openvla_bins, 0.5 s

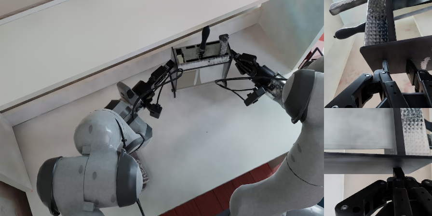R 256 -199 1229, -77 -63 13, 6 -27 -96, 0. L 29 -155 1214, 69 -71 16, -5 18 98, 31. Camera 1256, 0 -39 -92

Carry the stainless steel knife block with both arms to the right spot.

128 128 128 132 126 129 0 127 128 129 133 127 128 92
